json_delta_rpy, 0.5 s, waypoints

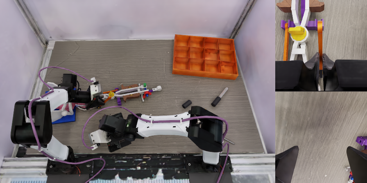R 144 92 68, 24 43 -87, 86 32 39, 89. L 290 172 60, 16 -85 -50, -98 -19 -1, 6. Camera -162 -9 962, 49 1 -87, -1 -100 -2

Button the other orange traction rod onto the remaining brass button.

{"right": {"position": {"x": 0.0, "y": 0.8, "z": 0.7}, "rotation": {"roll": 0.1, "pitch": 0.1, "yaw": 0.1}, "grip": 1.00}, "left": {"position": {"x": 3.9, "y": 0.1, "z": -0.4}, "rotation": {"roll": 0.2, "pitch": 0.0, "yaw": -0.4}, "grip": 0.00}}
